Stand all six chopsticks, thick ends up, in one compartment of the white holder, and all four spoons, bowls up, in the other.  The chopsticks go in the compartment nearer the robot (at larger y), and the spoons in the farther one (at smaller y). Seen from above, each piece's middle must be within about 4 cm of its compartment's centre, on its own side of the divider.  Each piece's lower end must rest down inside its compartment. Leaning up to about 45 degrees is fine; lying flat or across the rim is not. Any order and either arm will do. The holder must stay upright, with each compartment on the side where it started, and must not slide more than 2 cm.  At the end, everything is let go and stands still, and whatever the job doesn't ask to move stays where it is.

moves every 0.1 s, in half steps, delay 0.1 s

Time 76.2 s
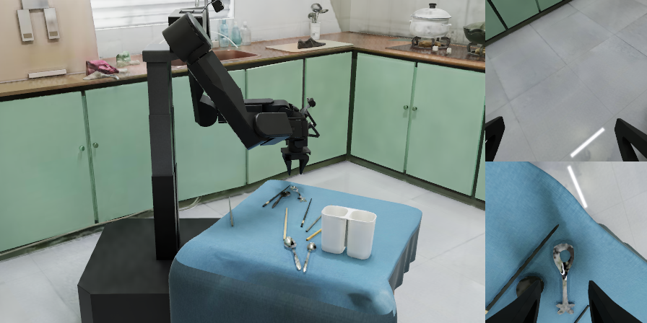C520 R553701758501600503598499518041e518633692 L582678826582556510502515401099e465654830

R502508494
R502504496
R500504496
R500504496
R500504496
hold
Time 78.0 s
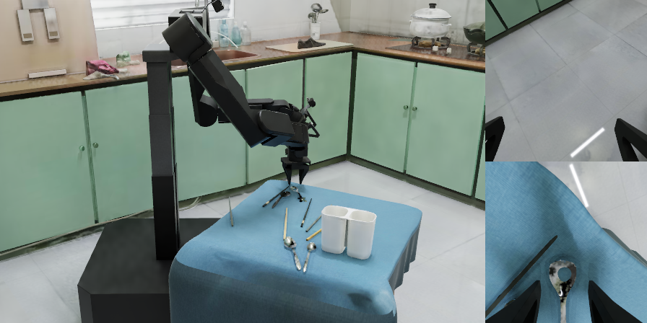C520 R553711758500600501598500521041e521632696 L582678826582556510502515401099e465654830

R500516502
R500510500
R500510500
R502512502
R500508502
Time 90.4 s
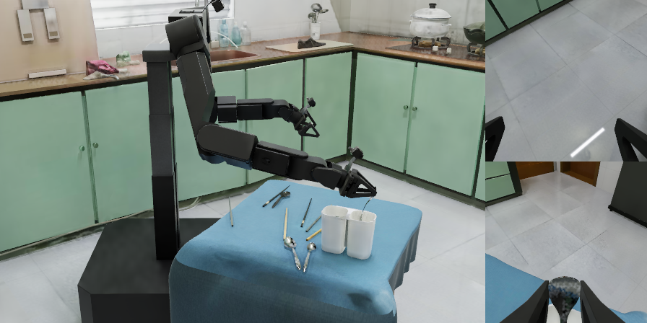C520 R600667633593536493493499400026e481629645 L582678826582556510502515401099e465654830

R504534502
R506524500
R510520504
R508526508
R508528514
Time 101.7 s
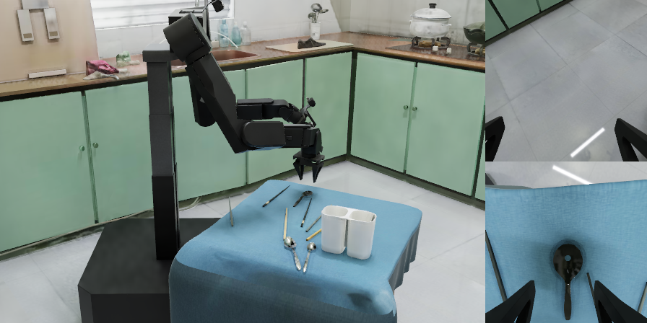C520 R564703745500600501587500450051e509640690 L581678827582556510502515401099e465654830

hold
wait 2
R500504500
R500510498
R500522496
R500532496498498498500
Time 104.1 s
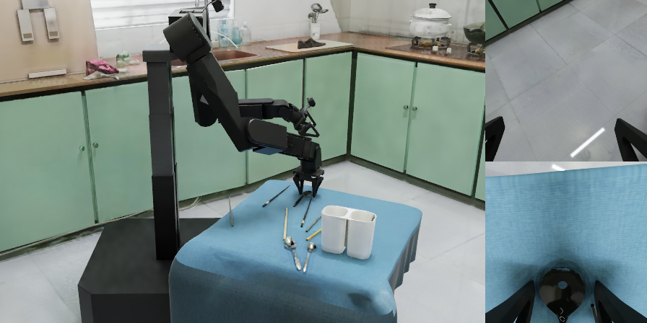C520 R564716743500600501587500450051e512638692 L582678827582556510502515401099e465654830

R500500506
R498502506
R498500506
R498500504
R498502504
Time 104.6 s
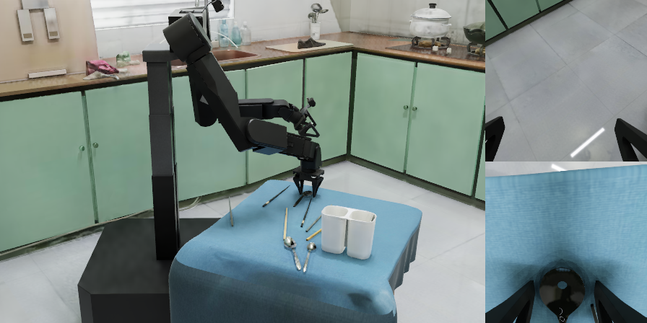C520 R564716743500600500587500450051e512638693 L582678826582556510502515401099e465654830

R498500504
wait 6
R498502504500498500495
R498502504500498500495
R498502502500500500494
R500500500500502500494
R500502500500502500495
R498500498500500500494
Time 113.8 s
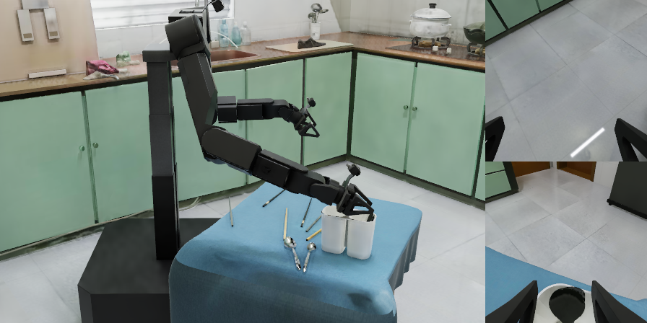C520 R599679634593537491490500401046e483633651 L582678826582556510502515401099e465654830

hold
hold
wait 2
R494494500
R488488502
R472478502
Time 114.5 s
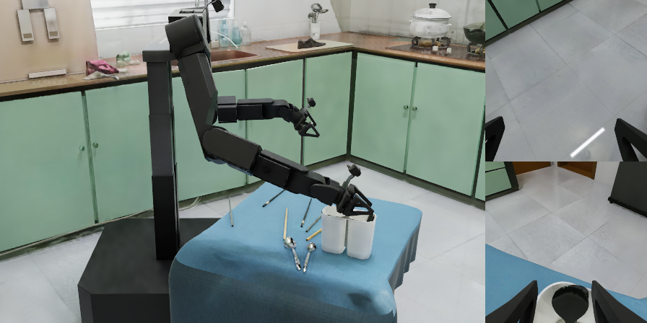C520 R599680634592538491490500401046e484634651 L582678826582556510502515401099e465654830

R456468503
R434466491500508502500
R428460481500514504500
R430462483502516504500
R432472481504522508500
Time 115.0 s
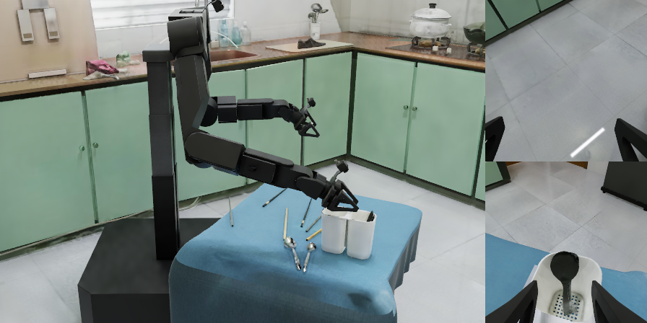C520 R587677634588544485483500402046e470637651 L582678826582556510502515401099e465654830

R436486481508528512500
R442496489512528512500
R452500497512528512481
R454500491512530514481
R460498489512530512489
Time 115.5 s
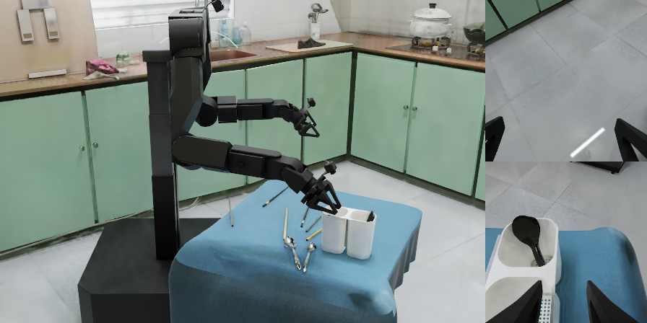C520 R572679629573559467457503410032e461640654 L582678826582556510502515401099e465654830

R462500487514530512500
R468504489516530512500
R474502490514532510500
R484500492516532508500
R488504494518530506500
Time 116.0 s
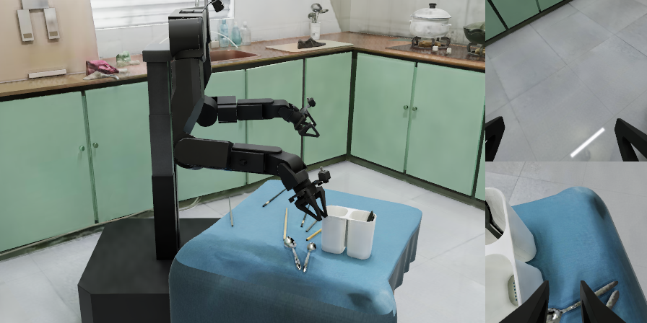C520 R562684626551575457432504426026e463644660 L582678826582556510502515401099e465654830

R482512488518532508500
R478522488520534508500
R480526488520534508500
R480526490522534508500
R484524490522532506500
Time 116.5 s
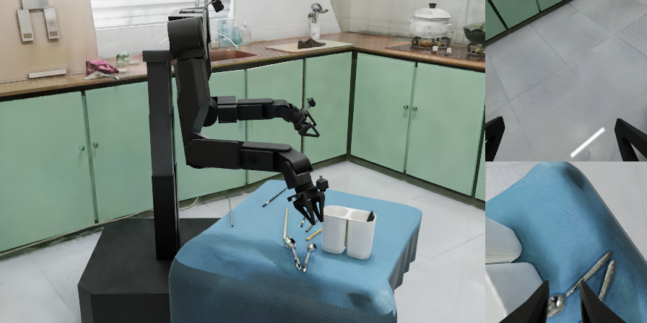C520 R558688625533585459414509449026e470645664 L582678826582556510502515401099e465654830

R482524488522534506500
R482526490524534506500
R484524492526534504500
R486524494526534500500
R486526496526534498500
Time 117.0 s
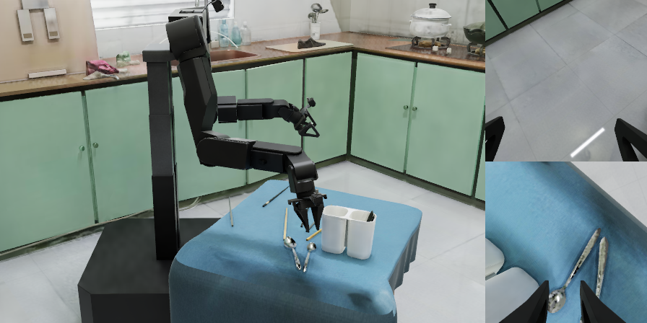C520 R555692623518593468404510474026e478645666 L582678826582556510502515401099e465654830

R486528500526534498500
R486528500526532498500
R492518500518520498500
R492516498514518498500
R492516498516522496500
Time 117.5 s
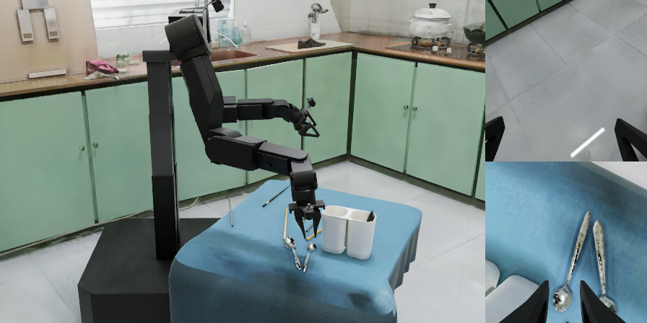C520 R552698623513598483401514502026e485644667 L582678826582556510502515401099e465654830

R494516500518524494500
R494516500518522494500
R492518502518522494500
R494514500512516496500
R496508500508510498500
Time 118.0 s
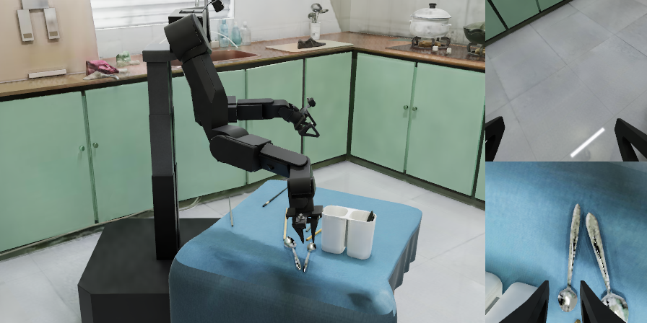C520 R551702622514599493403515520026e488643668 L582678826582556510502515401099e465654830

R498506500508510496500
R498504500506508496500
R496502498
hold
hold
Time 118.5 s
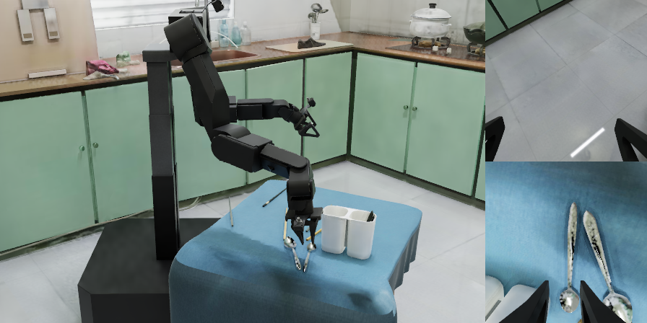C520 R551703623515599495404516525026e489643668 L582678826582556510502515401099e465654830

hold
hold
hold
hold
hold
hold
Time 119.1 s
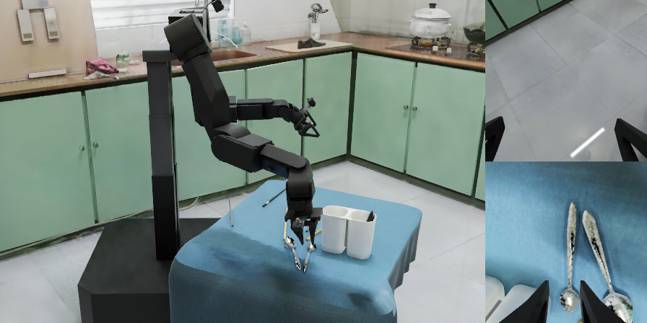C520 R551703623516599496405516526026e489643668 L582678826582556510502515401099e465654830

R498504498
R498508496
R500518496
R502526496
R504530498
R502530498
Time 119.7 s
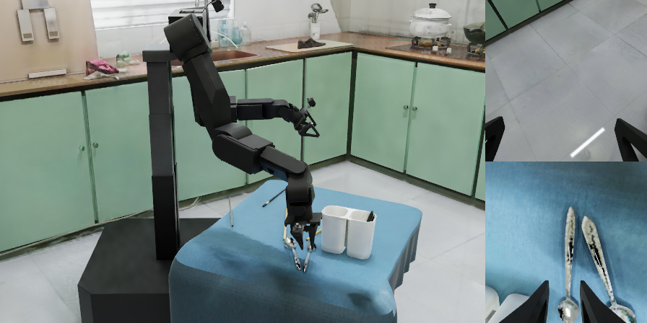C520 R551707622516599495405516526026e490642669 L582678826582556510502515401099e465654830

R500524494
R498516492
R498512490
R500510492
R502510492
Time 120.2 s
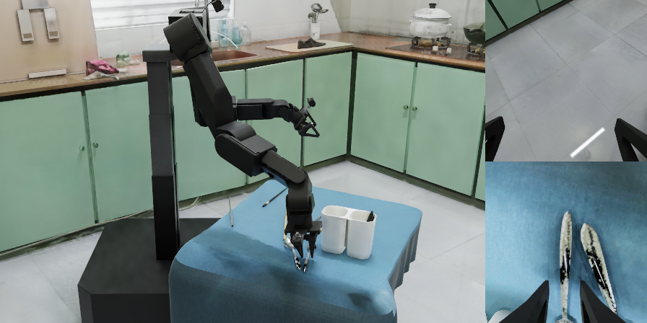C520 R551714622515599496405516526026e492641668 L582678826582556510502515401099e465654830

R502508492
R500508492
R500504492
R498500494
R498500494
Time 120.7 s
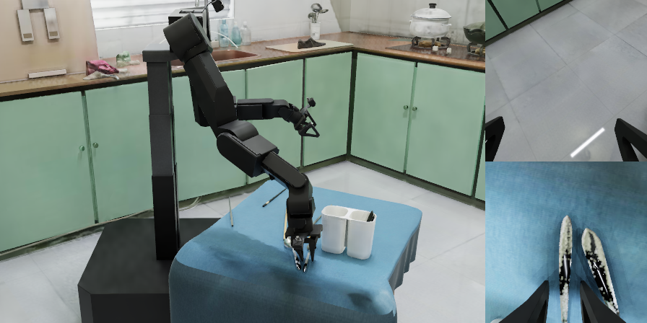C520 R552716622515599497405516526027e493640667 L582678826582556510502515401099e465654830

R498500494
R498500494
R498500494
R498500494
R498500494
R498500494
R498500494
R498500494
R498500494
R498500494
R498500494
R498500494
R498500494498500502473
R498500494498500502473
R500498496498500500485
R500498496500500500493
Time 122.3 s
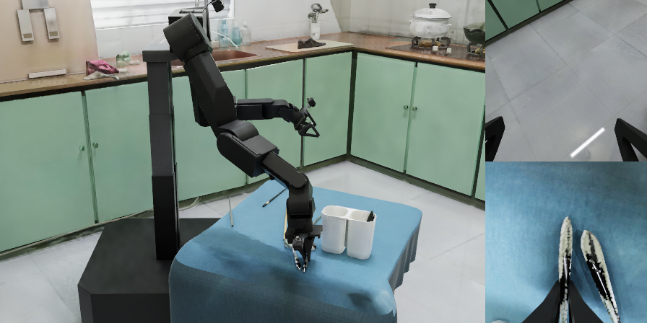C520 R551716622515599496405515527007e493640667 L582678826582556510502515401099e465654830

R498498496500500500493
R498498496500500500493
R498492496
R498486496
R498472496
R502462494
R502468492492496500493
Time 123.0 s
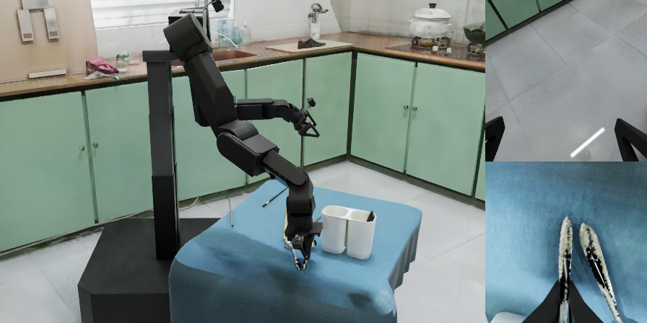C520 R551714622515599500405514529007e493640667 L582678826582556510502515401099e465654830

R498482500494496500493
R498494506
R496500506
R496502506
R496502504
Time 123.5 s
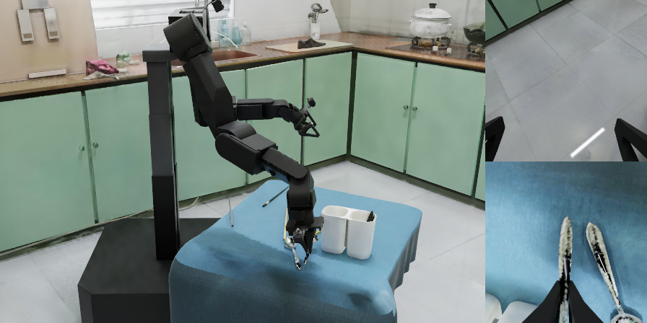C520 R552709621516599497405516528007e492641667 L582678826582556510502515401099e465654830

R494502504
R494502504
R496502504
hold
hold
hold
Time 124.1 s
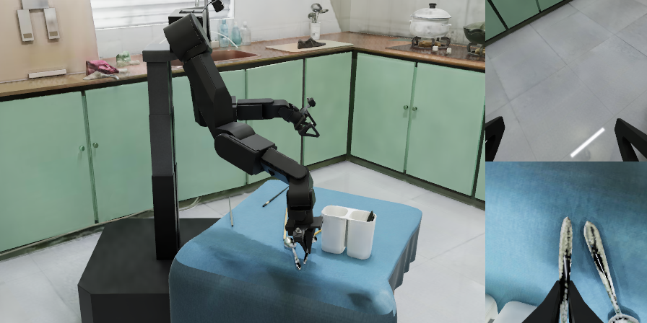C520 R552709621516599496405516527007e491642668 L582678826582556510502515401099e465654830

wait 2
R492500510
R486500520
R471502539
R461502553
R473498538
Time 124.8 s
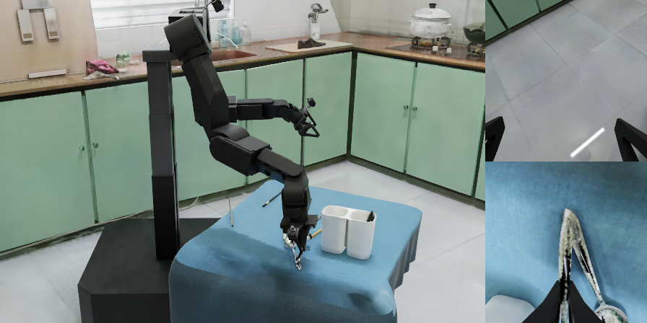C520 R547710627514599497405515527007e486645672 L582678826582556510502515401099e465654830

R475494536
R471488539
R467490543
R459502557
R463496555
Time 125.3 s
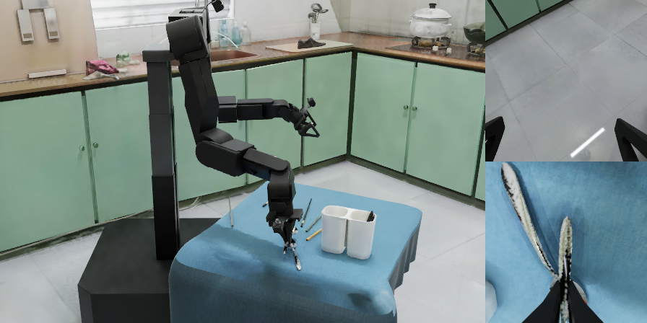C520 R537710638514599497405515527007e475652682 L582678826582556510502515401099e465654830

R467492545
R467496545
R469496543
R471498541
R482498528
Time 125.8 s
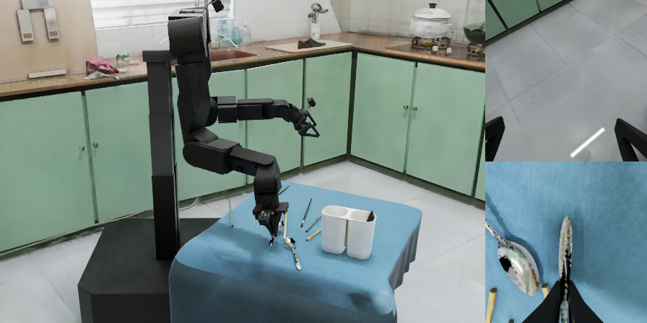C520 R528710651515599496405515527007e464656692 L582678826582556510502515401099e465654830

R488502518
R490506514
R488510518
R486510516
R492504506
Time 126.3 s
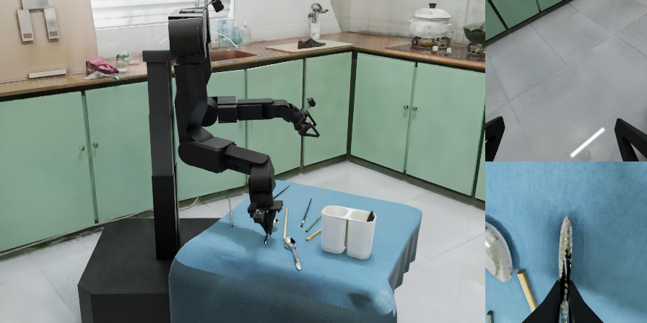C520 R524712656515599496405515525007e460657697 L582678826582556510502515401099e465654830

R496506500
R498512498
R496516500
R496516502
R498514504
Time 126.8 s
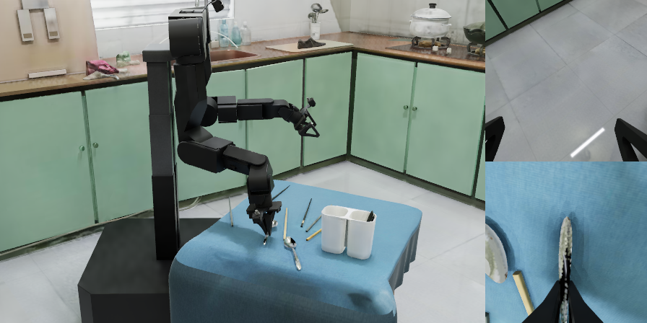C520 R524713656516599494405517525007e459657699 L582678826582556510502515401099e465654830

R498516504
R500512504504502502520
R500510504504504502520
R500506502504502500516
R500506502
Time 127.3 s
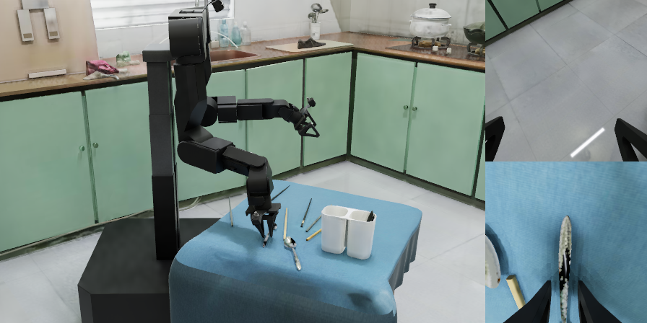C520 R523714656515599494405516525023e459657699 L582678826582556510502515401099e465654830

R500506500
R502506500
R500504500
hold
R506498500
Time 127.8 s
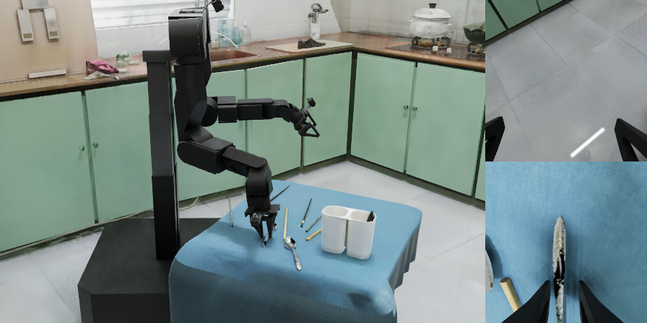C520 R522715657515599496405515526024e459657699 L582678826582556510502515401099e465654830

R504498498
R504498500
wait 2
R500492500
R500486500
R498476500498492500500
R492470500496486502500
R486464498492476500500
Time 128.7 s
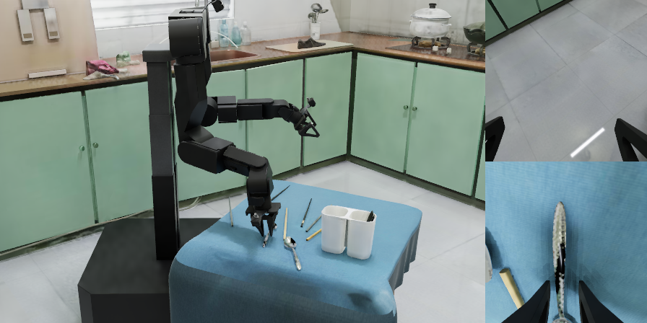C520 R523715659515599500405514527024e459657699 L582678826582556510502515401099e465654830

R470472499492468502500
R464480505492462504500
R470484509492460502500
R472484511494460502500
R472486513494458502500e445482451
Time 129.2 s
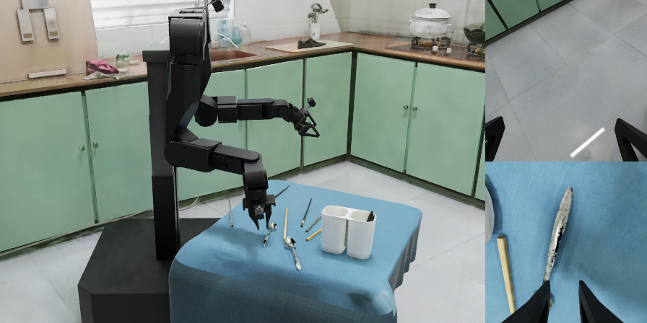C520 R519710662515599503401515497024e448655691 L582678826582556510502515401099e465654830

R472486509492458502520e449478445
R474486510494456502520
R478488516496458502512
R478490520498458502500
R478492518498458502500
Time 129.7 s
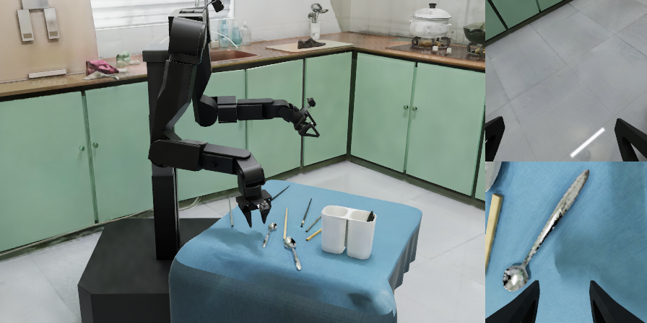C520 R515708665512599505408513463043e439651680 L582678826582556510502515401099e465654830

R476494514496458504500
R480494516496458504500e477470442
R482494518496458502500e481468438
R480492514494456502500
R480494518498458502500
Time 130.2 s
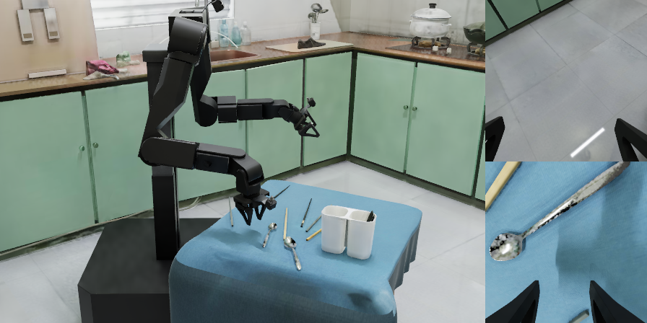C520 R513707668509599507424511436043e435646670 L582678826582556510502515401099e465654830

R482496520498458502500
R484496516498458502500
R484496514498458502500e503466444
R486496516496458504500e509464442
R484496512494456504500
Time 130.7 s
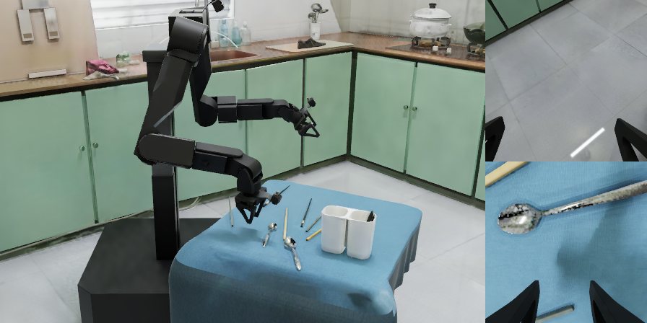C520 R511707671505599508454510412043e435640659 L582678826582556510502515401099e465654830

R490496518498458502500
R490496518498458502500
R494496512498456502500
R498494510498458500500e527468454
R500496508496460500500
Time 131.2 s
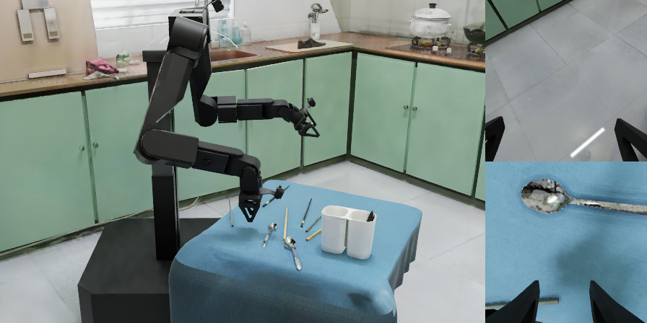C520 R510706673501600508488508401043e439633649 L582678826582556510502515401099e465654830

R506494508496456500500
R508496510496458500500
R508496506496460500500
R506498502496460500500
R508500498494460500500
